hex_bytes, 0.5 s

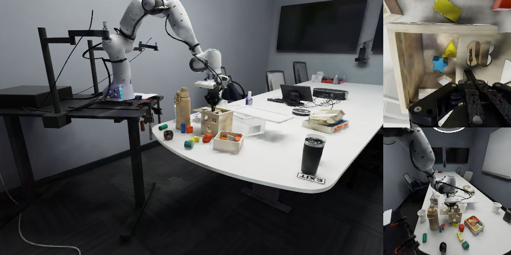R 131 347 1358, 2 100 0, -70 2 71, 0. Camera 490, 0 32 95, 100 0 0

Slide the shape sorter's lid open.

804852800800800800FF5
